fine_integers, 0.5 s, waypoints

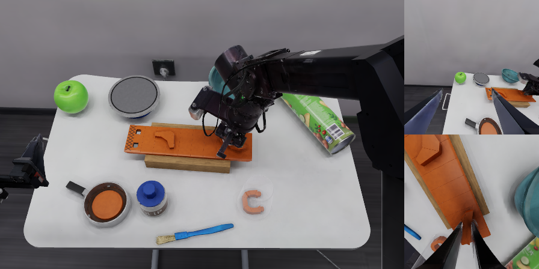R 358 -79 67, 10 20 -98, 89 -46 -1, 17. L 251 285 236, 98 -13 -14, -11 -98 14, 87. Camera -33 -27 708, 53 1 -85, 0 -100 -1
35816,-7948,6707,-25760,-15560,-2824,1678,25072,28488,23615,22442,73,19367,8726

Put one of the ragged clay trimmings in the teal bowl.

41982,-9127,10432,-27000,-12927,-4029,0,25073,28487,23623,22440,70,19370,8726
